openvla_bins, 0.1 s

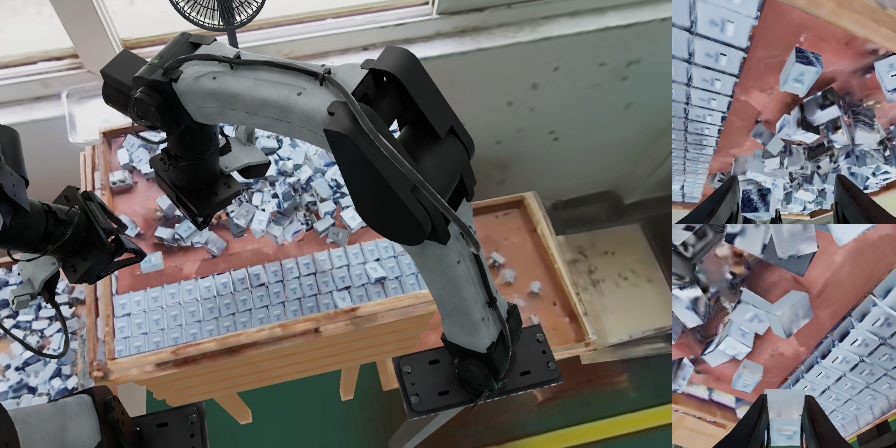R -184 -10 722, -17 58 80, 70 64 -32, 19. L -270 25 698, 38 16 91, -60 -71 37, 47. Camera 737, 1 -47 -88

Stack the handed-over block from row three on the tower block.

125 128 128 128 130 130 14 128 128 128 128 128 128 126
